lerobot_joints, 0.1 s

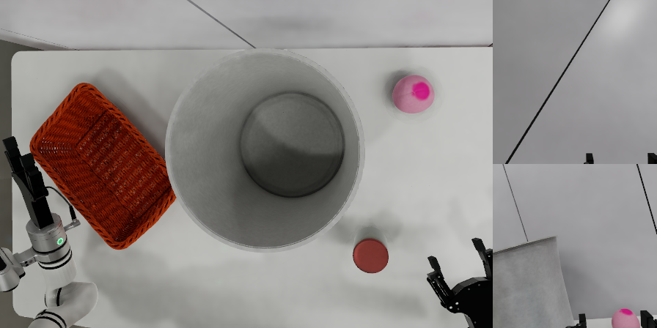R joints -6 114 -20 -37 -87 -105 66, 286 -340 168, 91 42 0, 40 -88 -25, 62. L joints -15 -120 -62 -8 -36 -99 139, 418 300 268, 87 -11 48, -34 -83 43, 62. Camera 460 -216 853, -8 26 -96, 1 -97 -26
{"right_j1.pos": -5.7, "right_j2.pos": 114.4, "right_j3.pos": -19.7, "right_j4.pos": -37.4, "right_j5.pos": -86.6, "right_j6.pos": -104.8, "right_j7.pos": 66.1, "right_grip.pos": 100, "left_j1.pos": -15.1, "left_j2.pos": -119.6, "left_j3.pos": -62.4, "left_j4.pos": -8.3, "left_j5.pos": -36.0, "left_j6.pos": -99.3, "left_j7.pos": 139.2, "left_grip.pos": 100}

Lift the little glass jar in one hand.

{"right_j1.pos": -9.1, "right_j2.pos": 115.2, "right_j3.pos": -21.7, "right_j4.pos": -41.2, "right_j5.pos": -89.5, "right_j6.pos": -105.9, "right_j7.pos": 62.7, "right_grip.pos": 100, "left_j1.pos": -15.1, "left_j2.pos": -119.6, "left_j3.pos": -62.4, "left_j4.pos": -8.3, "left_j5.pos": -36.0, "left_j6.pos": -99.3, "left_j7.pos": 139.2, "left_grip.pos": 100}
